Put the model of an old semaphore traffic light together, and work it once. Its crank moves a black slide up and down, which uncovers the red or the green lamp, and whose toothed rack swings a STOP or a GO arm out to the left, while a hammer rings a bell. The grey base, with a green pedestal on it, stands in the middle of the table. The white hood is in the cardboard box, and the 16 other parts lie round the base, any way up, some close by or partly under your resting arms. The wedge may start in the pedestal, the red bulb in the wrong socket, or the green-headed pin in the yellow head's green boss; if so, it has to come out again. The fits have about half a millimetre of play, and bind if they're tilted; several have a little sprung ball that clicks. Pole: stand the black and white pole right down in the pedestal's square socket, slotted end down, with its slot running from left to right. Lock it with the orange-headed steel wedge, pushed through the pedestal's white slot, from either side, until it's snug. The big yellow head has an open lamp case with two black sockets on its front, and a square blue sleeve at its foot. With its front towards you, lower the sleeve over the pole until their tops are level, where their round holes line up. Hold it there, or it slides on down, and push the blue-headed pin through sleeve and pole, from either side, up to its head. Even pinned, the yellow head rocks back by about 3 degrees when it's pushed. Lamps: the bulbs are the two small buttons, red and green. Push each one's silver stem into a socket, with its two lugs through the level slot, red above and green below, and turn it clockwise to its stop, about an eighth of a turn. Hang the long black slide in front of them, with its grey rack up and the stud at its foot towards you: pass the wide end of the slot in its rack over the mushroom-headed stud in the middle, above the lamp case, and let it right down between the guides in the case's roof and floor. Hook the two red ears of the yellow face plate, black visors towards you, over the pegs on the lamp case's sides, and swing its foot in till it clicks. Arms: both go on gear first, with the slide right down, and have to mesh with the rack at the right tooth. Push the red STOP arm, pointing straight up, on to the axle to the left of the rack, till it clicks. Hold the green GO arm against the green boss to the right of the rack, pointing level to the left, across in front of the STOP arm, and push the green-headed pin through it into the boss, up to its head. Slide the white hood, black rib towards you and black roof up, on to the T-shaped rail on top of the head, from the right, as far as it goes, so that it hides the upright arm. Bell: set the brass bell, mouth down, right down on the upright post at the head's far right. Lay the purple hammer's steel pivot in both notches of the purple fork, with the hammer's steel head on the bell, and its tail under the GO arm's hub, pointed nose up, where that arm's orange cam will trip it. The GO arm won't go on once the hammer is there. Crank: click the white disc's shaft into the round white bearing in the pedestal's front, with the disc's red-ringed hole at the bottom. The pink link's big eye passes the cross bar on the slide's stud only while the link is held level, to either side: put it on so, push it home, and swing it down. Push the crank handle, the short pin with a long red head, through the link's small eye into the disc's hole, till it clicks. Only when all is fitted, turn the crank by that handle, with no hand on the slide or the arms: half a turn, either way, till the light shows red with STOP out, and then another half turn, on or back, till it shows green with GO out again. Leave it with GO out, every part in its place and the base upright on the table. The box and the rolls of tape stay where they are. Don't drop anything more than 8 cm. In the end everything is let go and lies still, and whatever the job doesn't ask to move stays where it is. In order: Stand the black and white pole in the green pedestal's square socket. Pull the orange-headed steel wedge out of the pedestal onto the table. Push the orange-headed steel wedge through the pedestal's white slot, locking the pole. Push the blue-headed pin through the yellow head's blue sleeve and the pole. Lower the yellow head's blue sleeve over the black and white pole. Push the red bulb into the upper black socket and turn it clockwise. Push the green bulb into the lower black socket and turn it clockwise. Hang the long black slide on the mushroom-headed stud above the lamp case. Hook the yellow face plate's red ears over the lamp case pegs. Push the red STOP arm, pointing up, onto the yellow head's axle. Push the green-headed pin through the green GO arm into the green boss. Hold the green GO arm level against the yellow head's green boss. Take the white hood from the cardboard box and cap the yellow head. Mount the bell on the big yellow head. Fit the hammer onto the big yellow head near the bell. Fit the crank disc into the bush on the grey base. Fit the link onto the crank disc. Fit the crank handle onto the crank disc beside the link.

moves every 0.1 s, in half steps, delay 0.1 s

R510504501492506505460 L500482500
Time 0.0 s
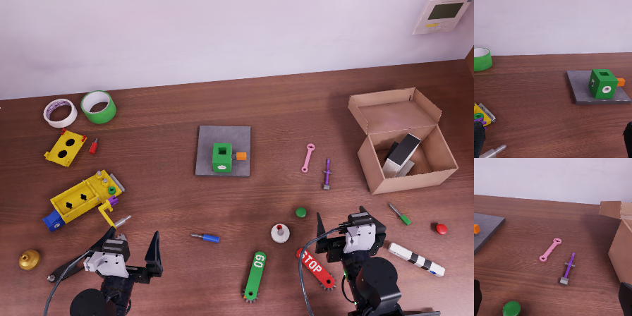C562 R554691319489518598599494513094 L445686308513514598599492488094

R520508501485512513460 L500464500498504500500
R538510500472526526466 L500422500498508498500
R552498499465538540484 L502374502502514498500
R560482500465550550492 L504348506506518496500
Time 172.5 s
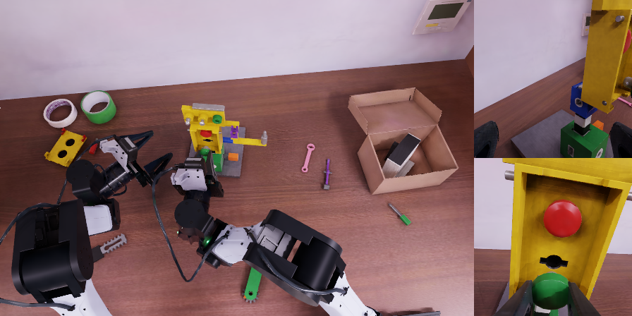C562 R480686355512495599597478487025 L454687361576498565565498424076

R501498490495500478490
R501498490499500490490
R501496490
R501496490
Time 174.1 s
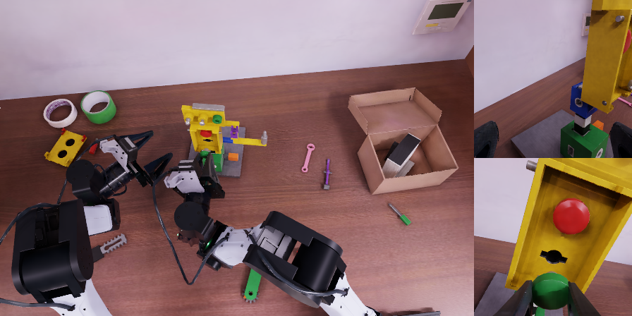C562 R480686354512495599594469487025 L454687361576498565565498424076

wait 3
R504500506
R507500512
R505498512
R507500516
R505498520
R507498524
R506498528500500502490
R505496524
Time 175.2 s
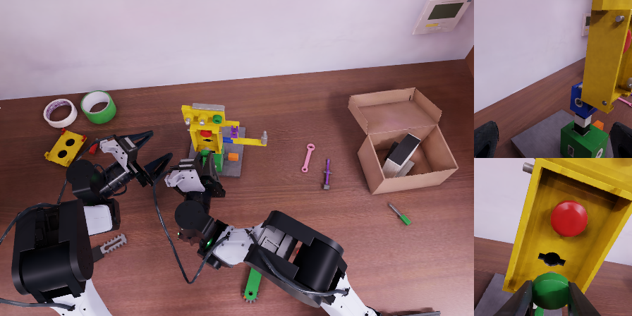C562 R481686355512496599594468487025 L454687361576498565565498424076

R501496520
R499494518
R499494516
R499494516
R499494516
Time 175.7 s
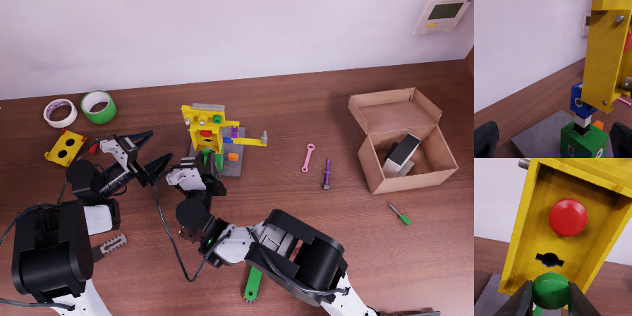C562 R481686355512496599594468487025 L454687361576498565565498424076

R499494516
R497494510
R498498506
R498502504
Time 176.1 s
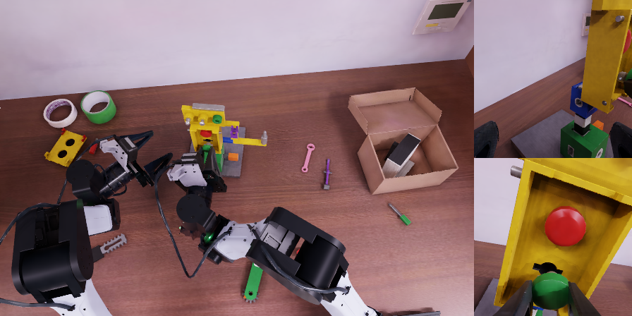C562 R481685357512495599594470487025 L454687361576498565565498424076

R500502506
R502504506
R502506504
R500506502
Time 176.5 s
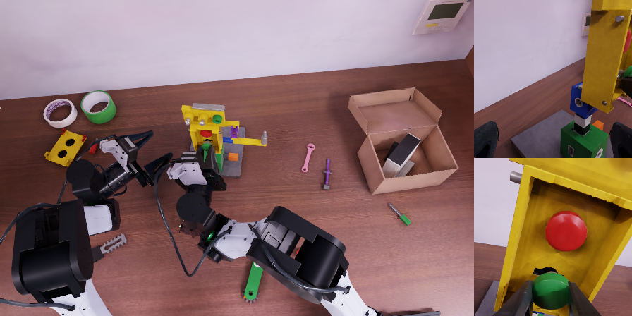C562 R481684358512495599595470487025 L454687361576498565565498424076

R500506502
R500506502
R500508500
R500506500
R500506500
R500506500
R500506500
R500506500
R500506500
R500506500
R500506500
R500506500
R500506500
R500506500
R500504500
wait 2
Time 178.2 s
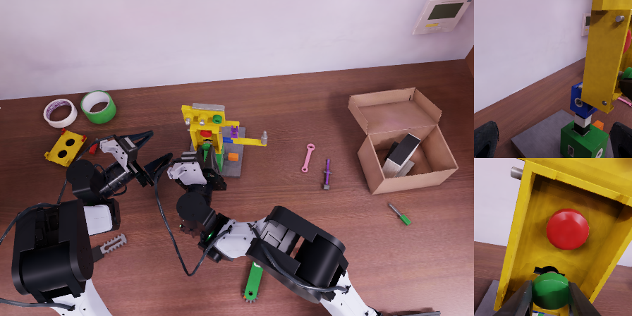C562 R481685358512495599595470488025 L454687361576498565565498424076

hold
R498502500
R496502500
R496502504
R498500506
R500500508
R501500510
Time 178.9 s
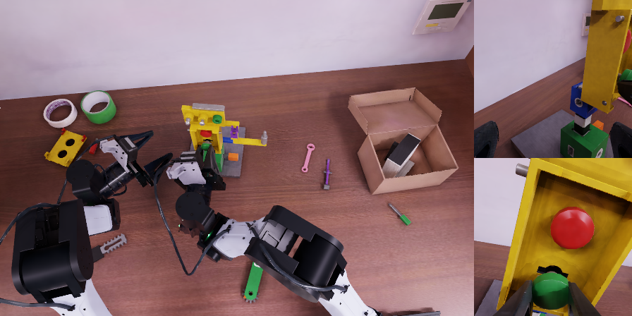C562 R481685358512495599594470487025 L454687361576498565565498424076

R501498512
R499498512
R499498510
R500500506
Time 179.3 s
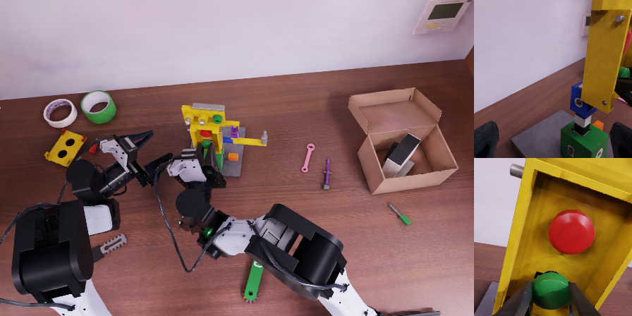C562 R481685360512495599594470487025 L454687361576498565565498424076

hold
hold
R500500504496498500490
R500500508494498502490
R502498508492498502490
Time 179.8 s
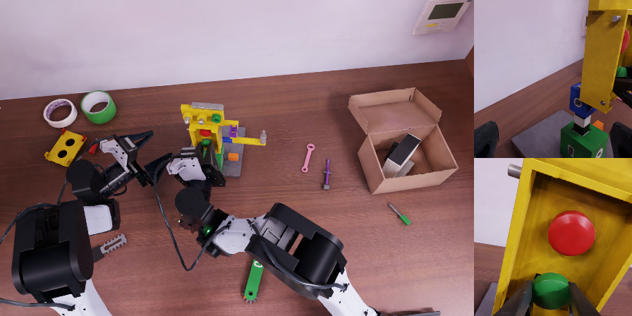C562 R481685361512497599594470487025 L454687361576498565565498424076

R506496506492498504490
R504496502494498504490
R504498502
R504500502
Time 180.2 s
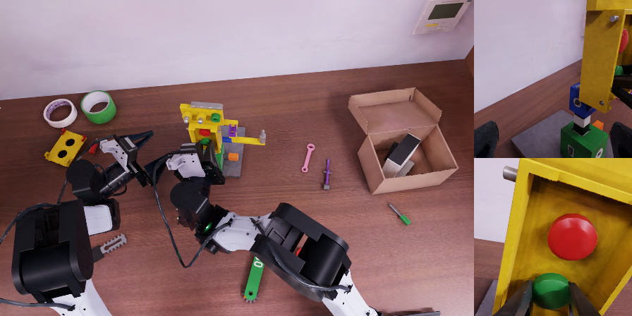C562 R481685362513500599595470488025 L454687361576498565565498424076

hold
R504500498
R504500498
R504500498
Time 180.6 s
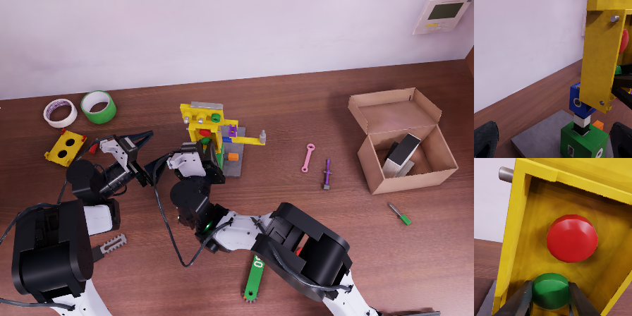C562 R481685362512501599595471489025 L454687361576498565565498424076

R504500498
R504500498
R504500498
hold
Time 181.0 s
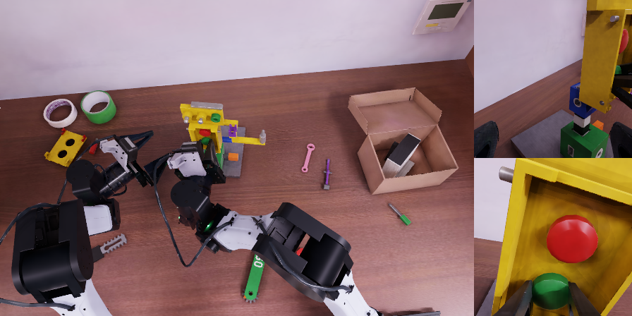C562 R481685362511501599595470490025 L454687361576498565565498424076

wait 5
R500500500
R500500504
R500498506500502498490
R497498510
R497498512
R497496514
R497496512
R499496512
R499496512
R499496512
R499498512
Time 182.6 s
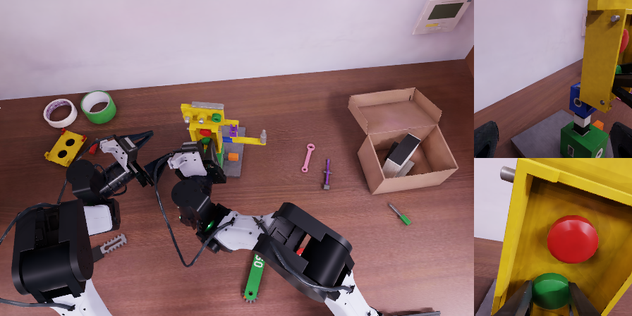C562 R481685362511501599595470490025 L454687361576498565565498424076

R499498510
R499498510
R498500506
R498500506
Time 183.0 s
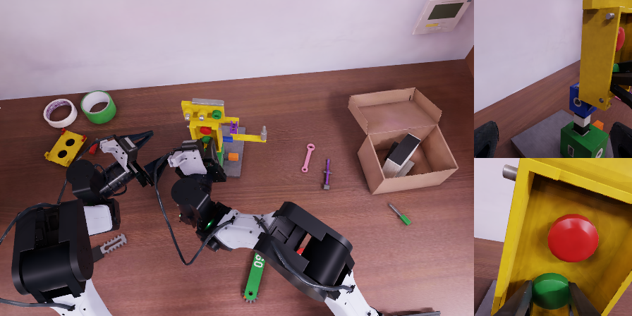C562 R481685363511501599595470490025 L454687361576498565565498424076

R498500504
R498500504
R498500504503502514490
R498500504504502528490
R498500504507502547490
R500500504508502561490
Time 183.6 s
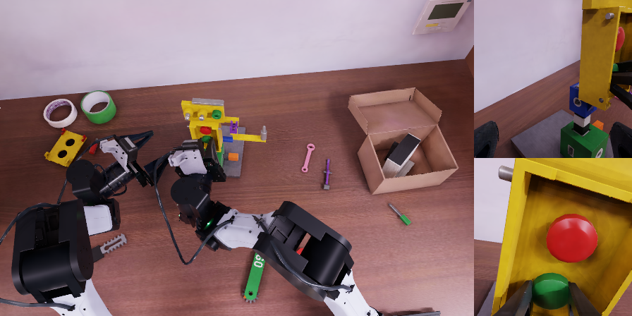C562 R481685363512501599596476489025 L454687361576498565565498424076

R500500504510502571490
R500500504509502575490
R500500504509502577490
R500500504509502579490
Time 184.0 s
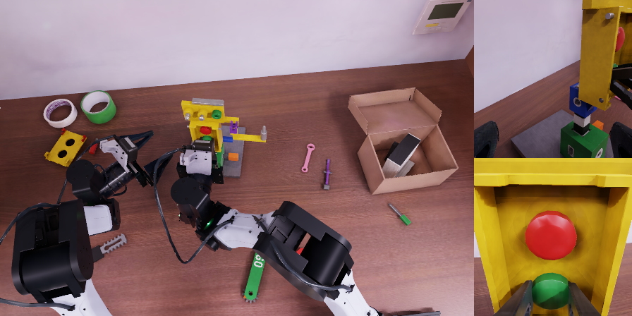C562 R481685363513502599599507487025 L454687361576498565565498424076

R500500504510502571490
R500498502508502563490
R502500502507502553490
R502500504505502544490
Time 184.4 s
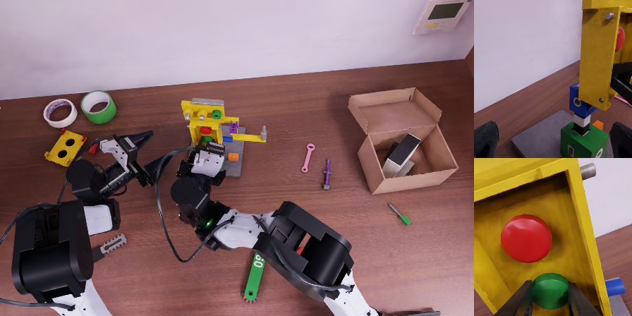C562 R481685363513502599593535487025 L454687361576498565565498424076

R502500504506502538490
R502500504504502534490
R502500502505500524490
R502500504503500518490
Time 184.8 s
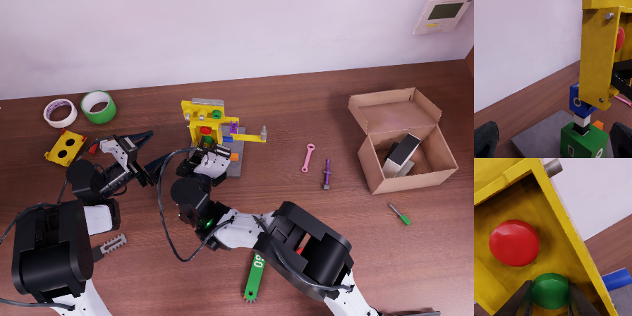C562 R481685363514502599587548487025 L454687361576498565565498424076

R502500504501500512490
R502500504501500510490
R502500504502500508490
R502500504502500506490
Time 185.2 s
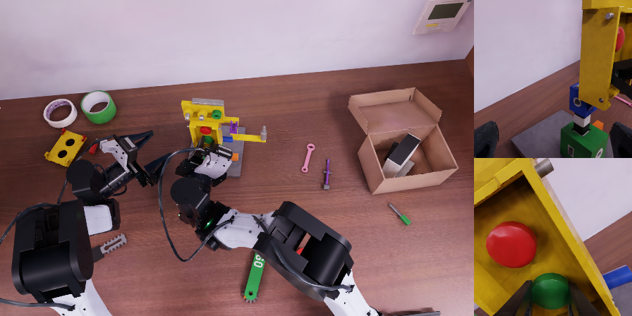C562 R481685363514502599585550487025 L454687361576498565565498424076

R502500502502500506490
R502500502502500506490
R498500500502500504514 L487504489494500508476
R494500498500498502510 L475510478489500515476
R494502498500498502508 L457504451488504535488
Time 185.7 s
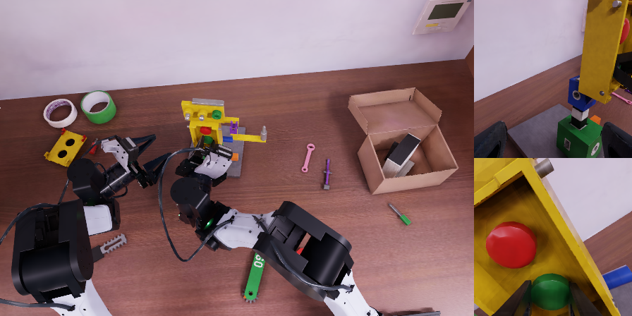C562 R481685363514502599585550487030 L454691360576504565565491424058

R492500496500498500500 L436490432495506552500
R492500496 L422474425510514565500
R492500496 L418466437523522576500
R493500492 L413474445525526582500
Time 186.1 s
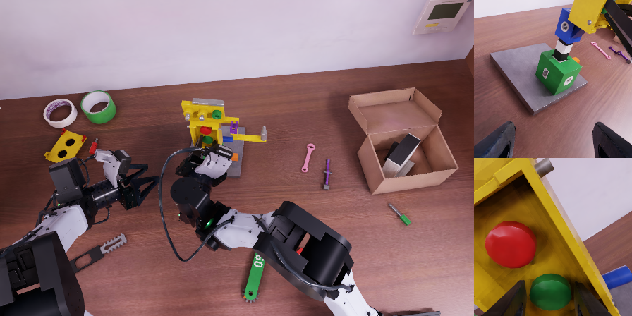C562 R481685363514502599585550487034 L446698346576536555565471430053

R493500486 L409490446521526585500
R490500473 L403500444511524585500
R488500463 L400508440501524582500
R487500445 L398512436491522580500
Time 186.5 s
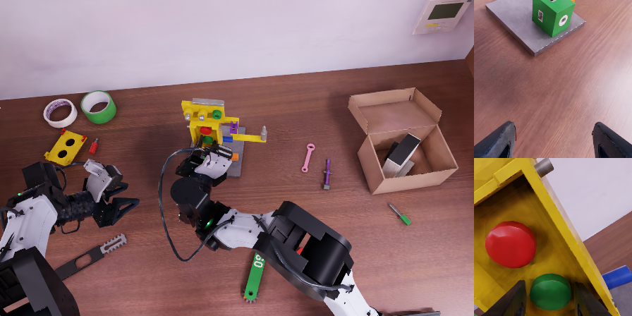C562 R481685363514502599585550487034 L435700333566562543563486424053

R488500429 L398516432485520577500
R495478416500496498500 L396516425479518575500
R504450410500494500500 L395514421473516575500
R526406409502490498500 L393512419469514572500
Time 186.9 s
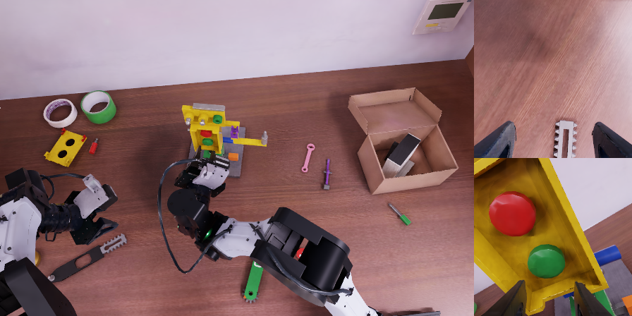C562 R481687355512505599588545487034 L421706319541588524558495419053

R542380408502486496500 L393512417468512572500
R558378405502484492500 L401522420468510566500
R564390404501480488500 L411532418468508558500
R566416412499474484500 L436542434475506541500
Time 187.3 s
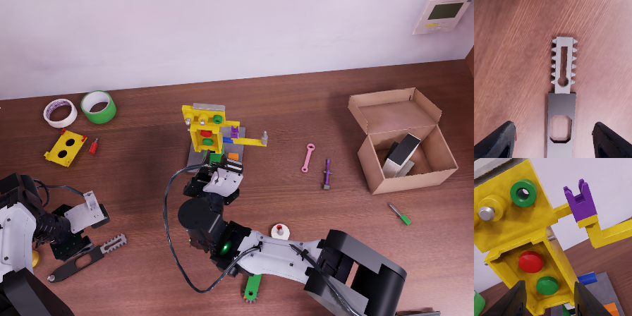C562 R491668343507505600591540491034 L408710307512599506554499416053

R565434422499470480500 L455540455484504529500
R541456460497462476500 L474520474491504517500
R516472497494454470500 L483506481495502510500
R496490530492446463500 L489500489
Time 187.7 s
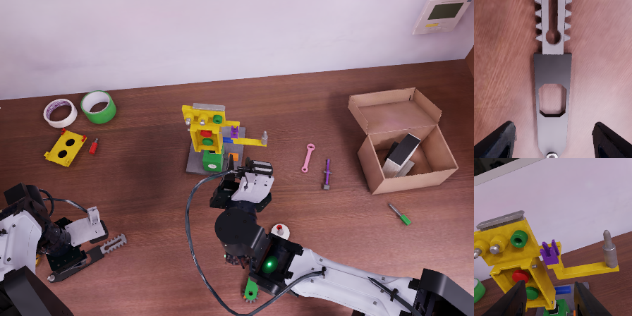C562 R501658337497506600595530501034 L404715303501600500553499415053

R483494543492438463500 L493500492
R478484537496430468500 L492498494
R472466528500426474500 L492496494
R475448511505424480500 L494496496
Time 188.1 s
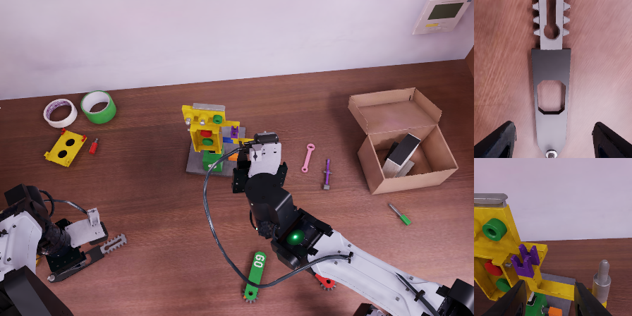C562 R506662349475521595597508523034 L403716302500600499553499415053

R478442501507424484500 L496496498
R479446485509432489500 L498496500
R475450476510442495500 L498496500
R472454470512458499500
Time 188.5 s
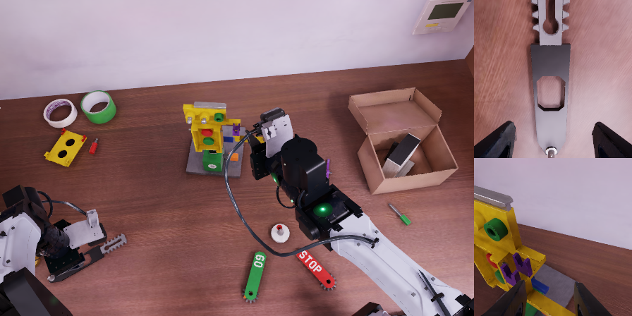C562 R508660353454526585588502547034 L403715302499600499553500415053

R474458472512472503500
R478462475510482505500
R483464479510490505500
R487462481510494505500
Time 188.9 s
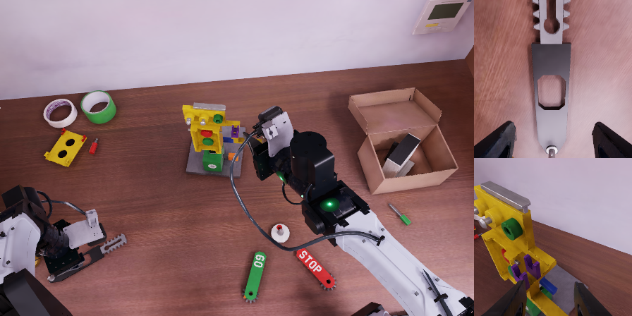C562 R506659352445526579582500557034 L402715302499600499553500415053

R489464483510494507500
R491468485508496506500
R493480490504496504500
R492492494
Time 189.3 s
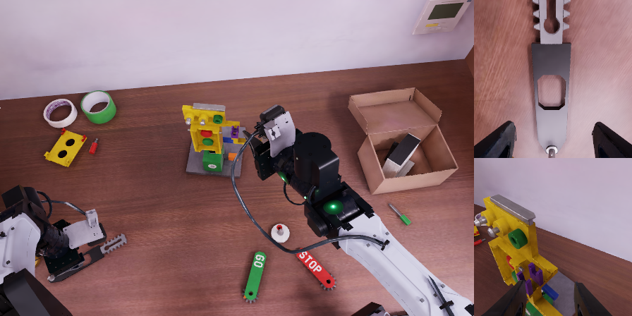C562 R506655351444523580582499558034 L402715302499600499553500415053

R492498496
R494500496
R496500498
hold
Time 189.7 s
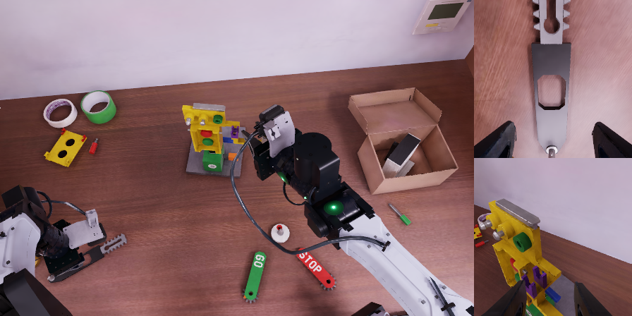C562 R505655351443522579581499558034 L402715302499600499553500415053

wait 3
L500506502
L498512502
L498518504
L498522502
L500520500
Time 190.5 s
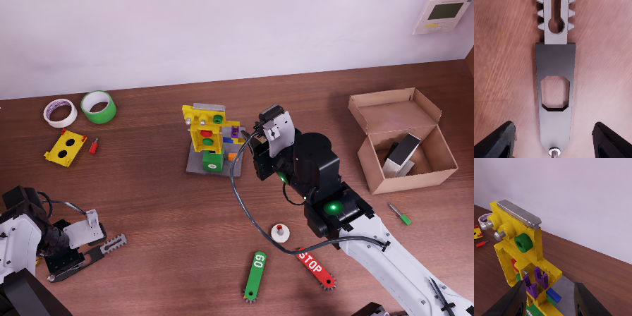C562 R505654351443522579581499559034 L402716303498600501553502415053

L502518498494502496500
L502516496494502496500
L502514498494502496500
L502528498
